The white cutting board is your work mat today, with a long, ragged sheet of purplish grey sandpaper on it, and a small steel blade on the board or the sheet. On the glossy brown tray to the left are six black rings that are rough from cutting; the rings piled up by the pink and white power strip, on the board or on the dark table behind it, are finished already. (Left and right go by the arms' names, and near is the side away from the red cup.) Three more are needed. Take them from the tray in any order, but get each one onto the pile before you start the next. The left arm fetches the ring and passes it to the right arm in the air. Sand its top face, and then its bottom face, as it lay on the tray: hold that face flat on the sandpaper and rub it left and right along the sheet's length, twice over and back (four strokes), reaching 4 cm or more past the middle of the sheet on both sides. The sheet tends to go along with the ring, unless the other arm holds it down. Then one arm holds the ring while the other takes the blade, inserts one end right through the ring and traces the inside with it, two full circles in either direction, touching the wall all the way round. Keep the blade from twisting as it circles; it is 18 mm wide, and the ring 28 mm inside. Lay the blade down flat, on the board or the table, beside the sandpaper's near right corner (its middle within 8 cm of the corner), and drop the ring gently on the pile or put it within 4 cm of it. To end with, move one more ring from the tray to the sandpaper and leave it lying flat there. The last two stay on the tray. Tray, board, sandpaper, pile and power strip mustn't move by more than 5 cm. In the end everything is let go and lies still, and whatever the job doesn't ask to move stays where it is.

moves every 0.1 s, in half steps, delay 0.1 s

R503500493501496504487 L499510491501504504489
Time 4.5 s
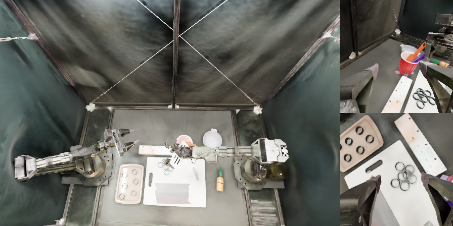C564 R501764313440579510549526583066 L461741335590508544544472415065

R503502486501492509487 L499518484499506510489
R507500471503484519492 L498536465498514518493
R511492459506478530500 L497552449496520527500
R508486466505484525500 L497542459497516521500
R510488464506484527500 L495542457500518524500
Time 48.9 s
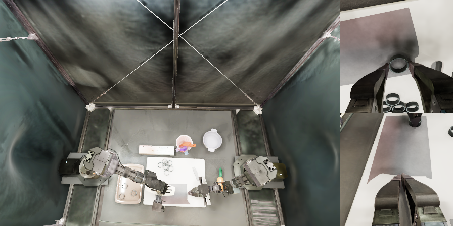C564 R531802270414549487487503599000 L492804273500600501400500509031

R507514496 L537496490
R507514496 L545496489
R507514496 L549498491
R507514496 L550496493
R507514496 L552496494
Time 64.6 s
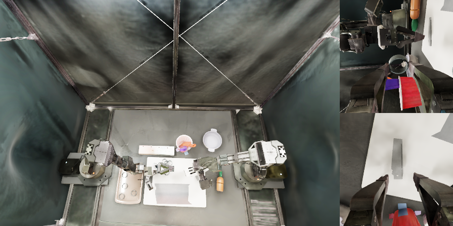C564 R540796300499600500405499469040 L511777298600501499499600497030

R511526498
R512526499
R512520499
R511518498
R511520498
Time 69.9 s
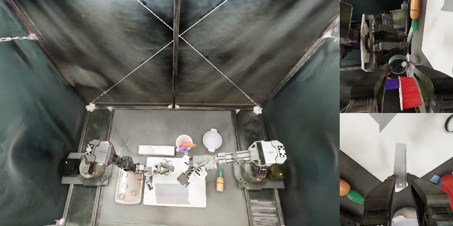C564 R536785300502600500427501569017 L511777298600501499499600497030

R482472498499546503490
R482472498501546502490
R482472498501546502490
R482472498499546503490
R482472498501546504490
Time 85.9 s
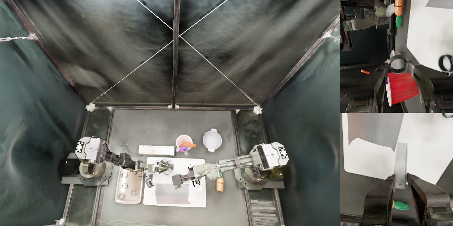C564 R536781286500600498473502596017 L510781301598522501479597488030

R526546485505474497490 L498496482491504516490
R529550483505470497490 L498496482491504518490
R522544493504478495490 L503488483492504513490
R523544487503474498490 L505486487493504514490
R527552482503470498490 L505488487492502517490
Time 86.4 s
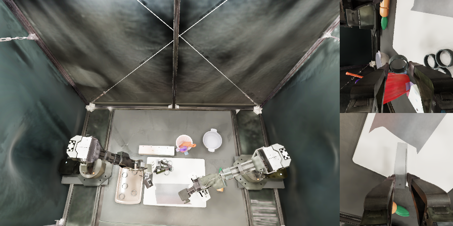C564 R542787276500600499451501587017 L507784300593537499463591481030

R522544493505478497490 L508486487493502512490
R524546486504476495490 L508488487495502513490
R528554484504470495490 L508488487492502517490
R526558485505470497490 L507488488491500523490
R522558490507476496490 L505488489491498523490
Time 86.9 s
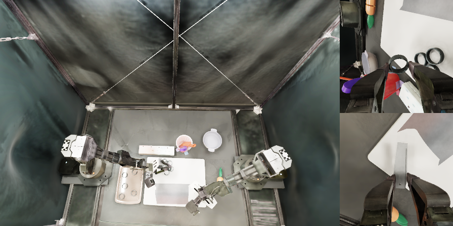C564 R548793266499600498430500572017 L505786300585553498449582475030

R510554508507490496490 L505488489492498524490
R501550523506498494490 L506488491492498524490
R497546531506504494490 L505488489492498524490
R496542534506504494490 L506488491492498524490
R498536533506506494490 L506488491495496525490
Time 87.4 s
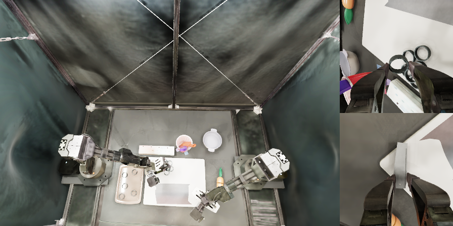C564 R550799262499600498423500564017 L503789300571571497433566466030

R496530534507506496490 L507488493498498526490
R496526534505506497490 L506492491499500527490
R498524533506506494490 L506496491497498528490
R498524533506506494490 L506494491498496526490
R496522534506506494490 L507494493498496526490
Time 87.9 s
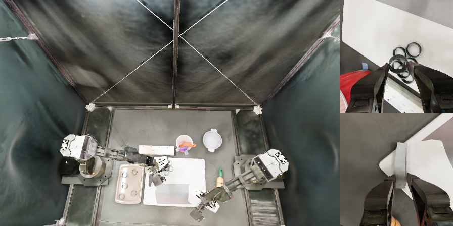C564 R551800262499600498423500564017 L501790300552585498421547460030

R495516528503506498518 L507494493499498527490
R496510519502504499518 L506496491499498527490
R499508510502502499515 L506494491499496527490
R501504504 L507494493499496527490
L506494494499496527490
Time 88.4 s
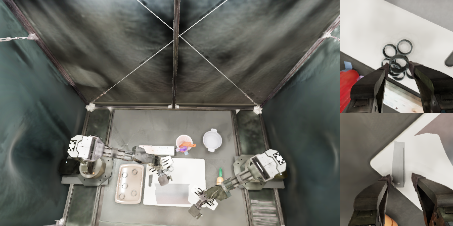C564 R550802265500600500425500566034 L499792300530595498415526454030

L506494494501496526490
R501492502 L506492494502496528490
R501482502 L507492493503496527490
R501476502 L507492493503498519490
R496470498 L511488491502502511490
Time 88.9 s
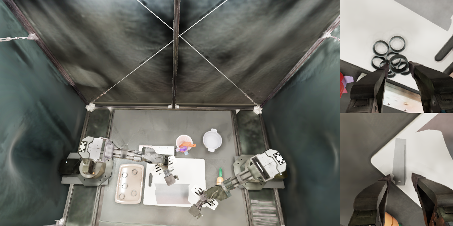C564 R551802266502600501425501566034 L497794301507600500415506448030

R491470497 L512486492501504504490
R489470495 L512486492501504502490
R489470495 L512486492501504502490
R489472495 L514486493503504501490
R491478497 L514486493
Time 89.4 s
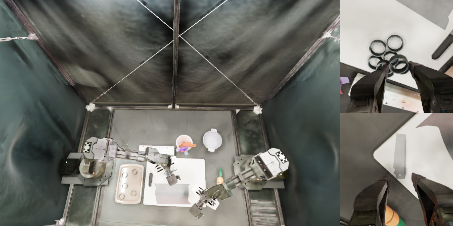C564 R552798266503600501425501566034 L496795301500600500415500447030

R489480495 L513484491502504499490
R489482495 L513486491
R489484495 L513486491
R489486495 L510488493
R489486495 L507492493
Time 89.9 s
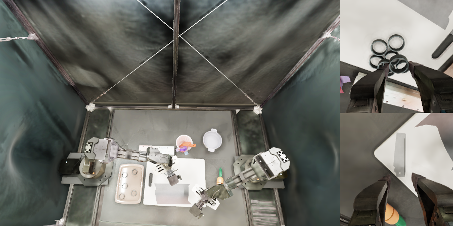C564 R552797266503600501425501566034 L497794301499600500416499446030

R489486495 L504494492
R491490497 L502496496
R496496498
R497496499
hold
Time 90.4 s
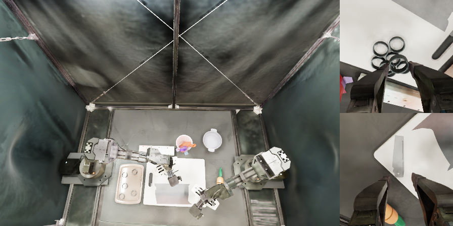C564 R550796266501600501425500566034 L498793300500600501415500447030

hold
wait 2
R497500502498502504500 L500506500
R493498504496504508500 L498512501
R488494511491510518518 L497524502
R486492519486516526518 L492538503
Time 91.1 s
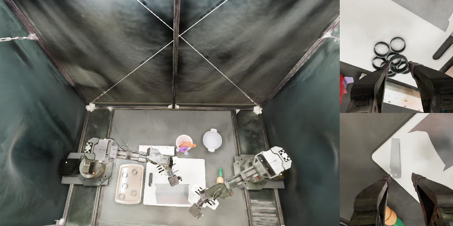C564 R549794266496600498426498567038 L498793300500600501415501448030

R481488522483520533511 L487546506501498502490
R480488523482520534500 L486548507
R480488523482520534500 L484538506
R477488523481522537500 L487528506
R476488526483522536500 L487518506
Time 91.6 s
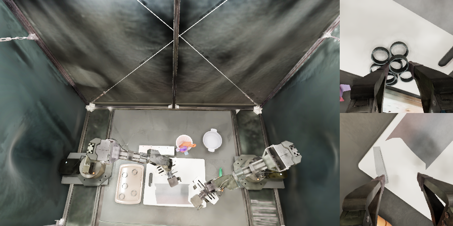C564 R543790270470595488437490577052 L498800300502600501415502448030

R476486526483522536500 L489514505
R476488528482522534500 L489512505499498503514
R475486527483520536500 L489512505499498503512
R474488529483522536500 L489510505501498504509
R474486529483522536500 L489510505
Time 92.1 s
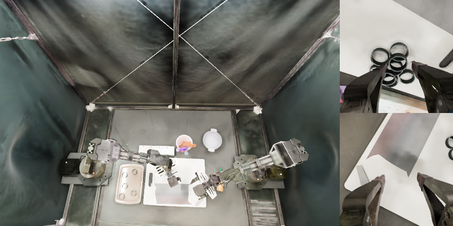C564 R537785276442580483455486588052 L498800300502600501415502448041

R472486531483520536500 L491496504
R472484531483520536500 L492480503
R471484532483520536500 L491456497500496500500
R472488533483520536500 L492432491501494497500
R472490533483518533500 L476432475500484493500
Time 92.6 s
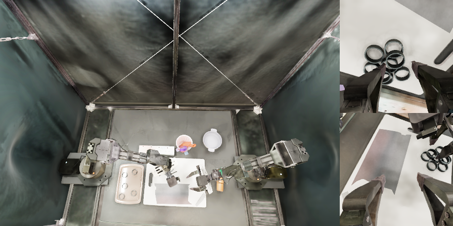C564 R530780282421559484471487595052 L496800300498600501415499448041

R475490531484518530500 L458446459500478493500
R482496524488514522500 L455466455499482496500
R486498522490510521500 L450478451499482496512
R487500523490510521500 L442486450499478498512
R483498526490512521500 L437486446499476496508
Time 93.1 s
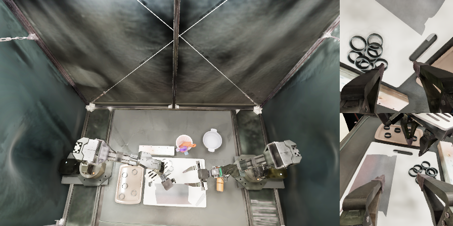C564 R523775288407535490486493599052 L486791293500600502425501434049

R491504516493508512500 L457490461499484496500
R490502517493508514500 L455494462499486496500
R487500521492508517500 L448498458499482498500
R482494524491510523500 L438500448499480498500
R490498517493506514500 L456500460499488498500
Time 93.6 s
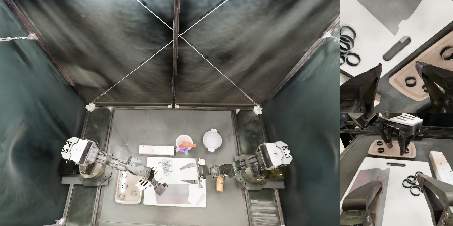C564 R519772292402519494494497600052 L475790284501600502437502423053

R487496513494504516500 L455504462499490498500
R487498516494506516500 L448508458500486500500
R484496516493506519500 L442510453500484500500
R489498512495504513500 L457508461500490500500
R496502508496502508500 L464508469500492500500
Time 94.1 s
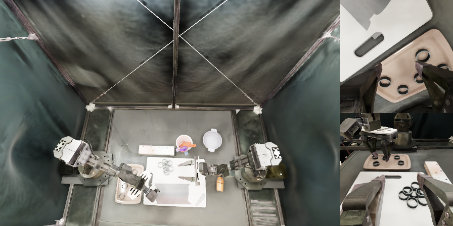C564 R515770296400505498498501600052 L464791275501600502446502416053

R498506504 L468508473500492500500
R499506503499502503500 L469508475
R501508502 L474508479500496500500
R503510501 L479508483
R502508499 L483506485500496500500
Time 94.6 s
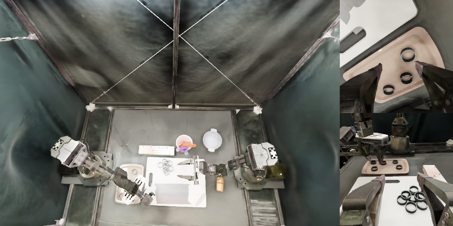C564 R514769297400501500500502600052 L457793270501600502450502413053

R502508499 L484506487
R502510499 L489502491
R502508499 L489504491503498501500
R502506499 L489504491
L486506490501498502500
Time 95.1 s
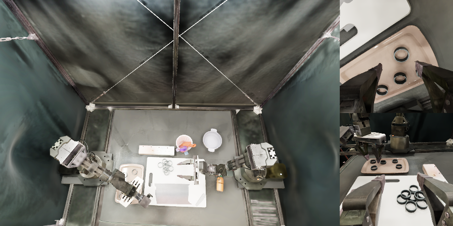C564 R514770297400502500500502600052 L455794267501600502452502412053

L489504495
L496502498
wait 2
L497506499
L497512499
L498524497
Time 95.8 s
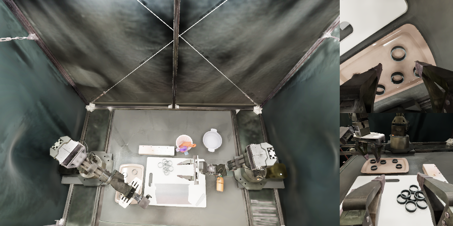C564 R514770297400502500500502600052 L454795267500600503453502412053

L498534497
L496540498
L494542499
L494538499
L496532501
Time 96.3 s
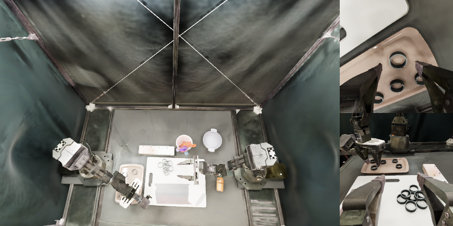C564 R514770297400502500500502600052 L453801266501600502453502412053

L496522501
L497512499
L496508501
L497506499
L497506499
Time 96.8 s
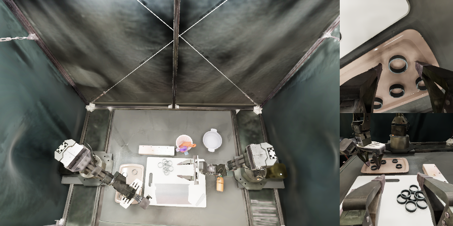C564 R514770297400502500500502600052 L453804266501600502453502412053

L497506499
L497504499500500500471
L498502501500500500471
L498502501500500500481
L500500500500500500493
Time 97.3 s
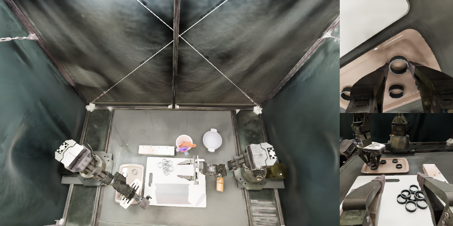C564 R514770297400502500500502600052 L453804266500600502453502412031

L500500500500500500493
L500500500500500500493
L500488500
L500478500
L504458502498502497490
L512440499496502491490
L527440501488506479504
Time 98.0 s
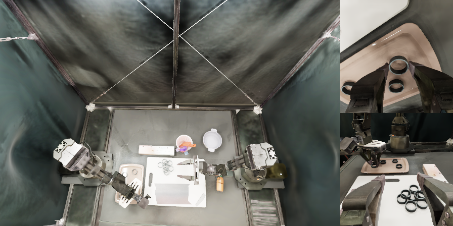C564 R514770297400502500500502600052 L451801267499600503453502412031

L538446506484510470500
L543458514482514462490
L543468521482514459490
L547470524485514457504
L547468524489512455500
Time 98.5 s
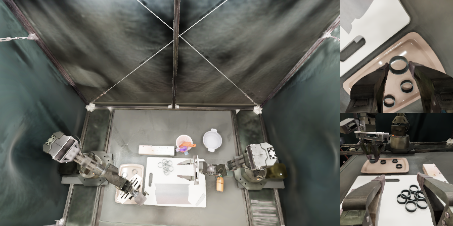C564 R514770297400502500500502600052 L459792268522597490444505417031

L547468524493514454490
L547468524495514453490
L548470525499514452504
L549470527502514453500
L552470528508514454490
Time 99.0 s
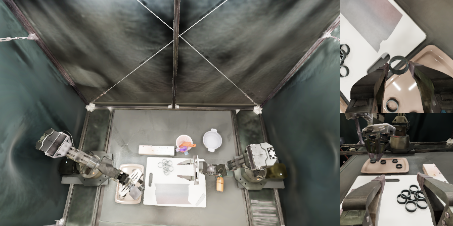C564 R514770297400502500500502600052 L469786272551584481439521424031

L553470529510512454490
L552472528513512455504
L551472529516512456500
L544478523515512461490
L533484521514504471490
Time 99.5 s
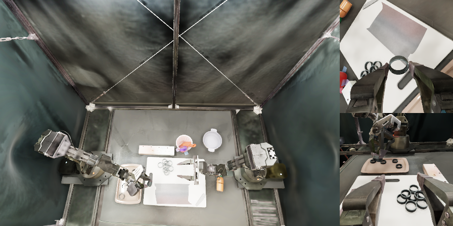C564 R514770297400502500500502600052 L479780277574564479441547434031

L536486521514498471504
L542482527517498467500
L548480528521502464490
L549480530526502463490
L549482534529502464504
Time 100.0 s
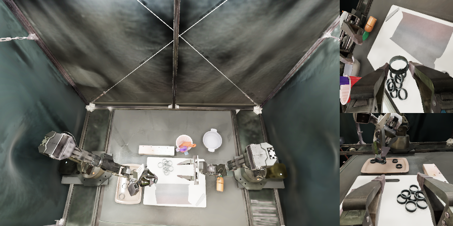C564 R514770297400502500500502600052 L488776281587547483452569446031

L548482533531500464500
L548482533533500466490
L548480533533498466490
L551478533533496466504
L552476530533496466500
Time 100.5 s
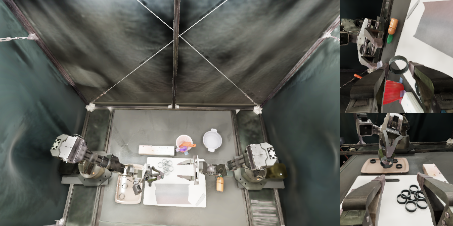C564 R514770297400502500500502600052 L497774287596527490471590468031

L547476526528496469490
L537480523521494474490
L531482520517494479504
L527482515515496483500
L524484518513494484490
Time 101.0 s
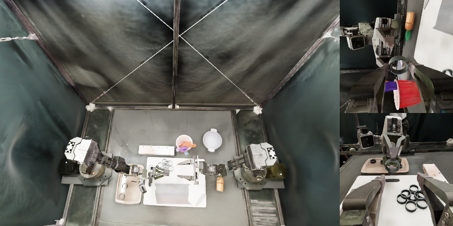C564 R514770297400502500500502600052 L505772291599512495488598486031

L523484516513494484490
L522484514510496486504
L520486515510496486500
L518484517510494486490
L515486512507496488490
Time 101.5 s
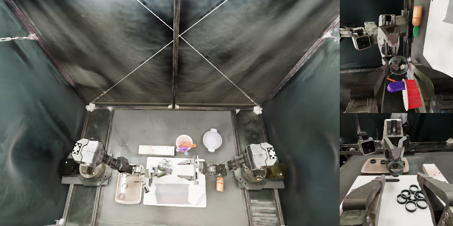C564 R514770297400502500500502600052 L508771293600504497496600495031

L511488509503498493504
L508488509
L507488507499498496490
L507490507
L507488507499498496504
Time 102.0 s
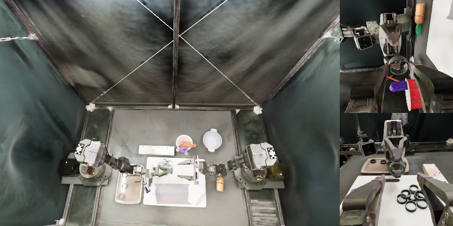C564 R514770297400502500500502600052 L509771293600501498499600497031

L504490507
L502492503501498497490
L500496500
L500496500500500500504
hold
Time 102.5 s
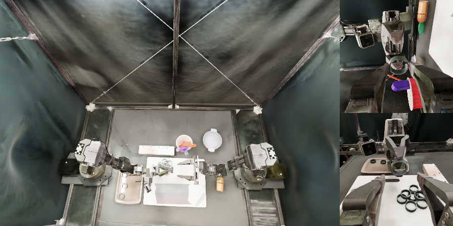C564 R514770297400502500500502600052 L510769294600500499500600497031

L500500500500500500490
hold
L500498500500500500504
hold
L501498497500500500490
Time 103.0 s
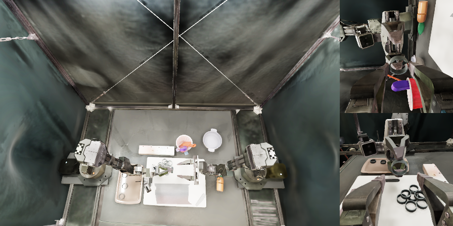C564 R514770297400502500500502600052 L510770294600500499500600497031

R490498499
R480500499 L500498500500500500504
R474498498
R480494499 L500500500500500500490
R480494499
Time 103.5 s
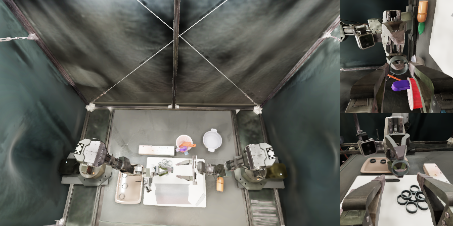C564 R513771297400503500500502600052 L510769294600500499500600497031

R478494500 L500500500500500500504
R478494500
R478492500 L500500500500500500490
R479494502
R484494501 L500500500500500500504
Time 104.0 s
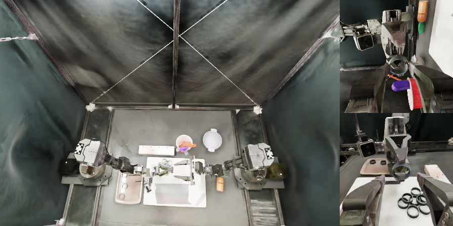C564 R509771297400503500500503600052 L510769294600500499500600497031

R489494502
R492492503 L500500500500500500490
R494494502
R492492503 L500500500500500500504
R494494502
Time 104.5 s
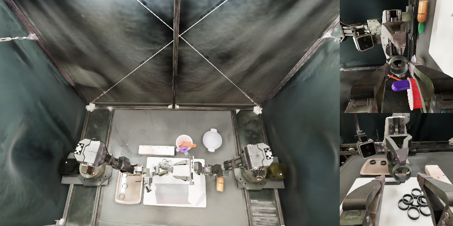C564 R508771297400503500500503600052 L510769294600500499500600497031

R495494503 L500500500500500500490
R498496501
L500500500500500500504
hold
L500500500500500500490
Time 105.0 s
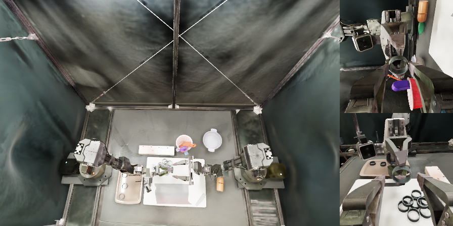C564 R508770297400502500500503600052 L510769294600500499500600497031

R500498500499500503462
R500498500499500503462 L500500500500500500504
R500500500498500501475
R500500500500500500484 L500500500500500500490
R499500498500500500484
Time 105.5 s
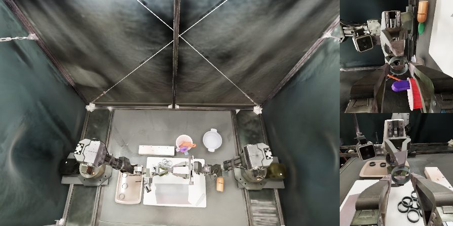C564 R508770297400501500500503600031 L510769294600500499500600497031

R499500498500500500484
L501500502500500500514
L500500500500500500513
L500500500500500500509
hold
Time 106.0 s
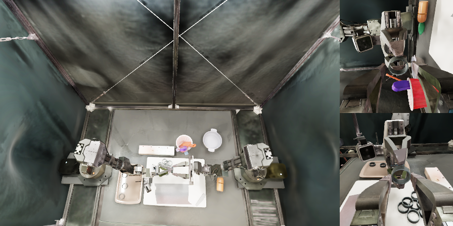C564 R507770297400501500500503600031 L510769294600500499500600497042

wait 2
L487502502
L474502501
R502506499502498496490 L455504497496500501500
R502508496507498493490 L441508494492500503500
R506514491518496483490 L448516484481502508500
R510514486525494476490 L461526478472504512500
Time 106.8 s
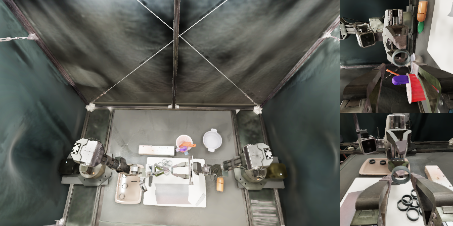C564 R508771297400505499499499600031 L503769294600500499500600494042

R511516481529490471490 L471534471462504516460
R515520476529488468490 L475540471459502518460
R515522476532486469490 L476540468457502519471
R514522474532484469490 L474542469457502522491
R509520474530482470490 L476542468457500522500
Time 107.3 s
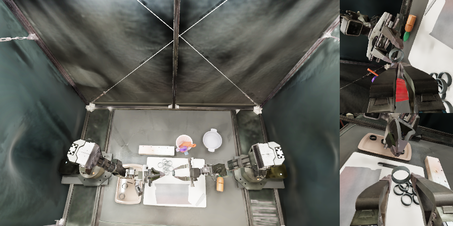C564 R510776294404528496489477597031 L499774288599509497490593465000

R509518474529482471490 L474542469458498521500
R509516477530480473490 L474542469458498521500
R508514476530478473490 L474542469458498521500
R508516476528478474490 L474542469458496521500
R509516474527476472490 L473544467460496522500
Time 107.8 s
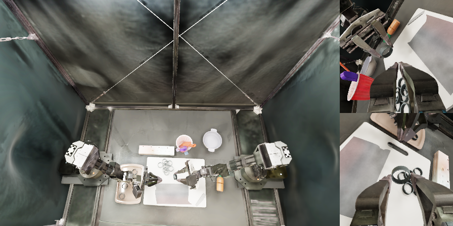C564 R512781290414551492468460586031 L495781281598521494480574435000

R509514474527476472490 L473544467460494522500
R509514477527476472490 L473544470461494524500
R509512477525474473490 L473546470461492524500
R508512476523474473490 L474544472461492524500
R507516478522474471490 L473546470463490525500
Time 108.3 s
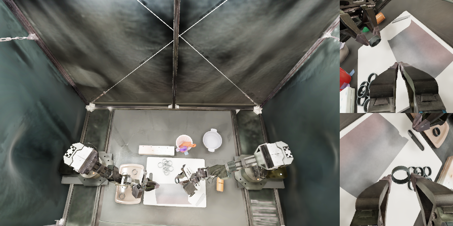C564 R514785286428569490445452569031 L491787275594532491476548416000

R507518478524472472490 L474548469463490525500
R508520480523470470490 L476546468463490525500
R510520479522470471490 L479542468463488525500
R510518479519470471490 L480540470467488522500
R509518477519470471490 L482540469470488520500
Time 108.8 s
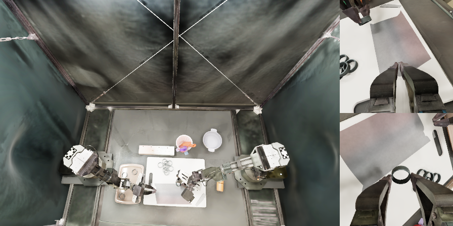C564 R516789282447584490423457546031 L487794270589544488480515403000

R509518477518470469490 L487538477481492515500
R510518479518470469490 L490536485489496509500
R511518481515468468490 L493534493497500507500
R510516479515468468490 L495530496
R510516479515468468490 L498524497
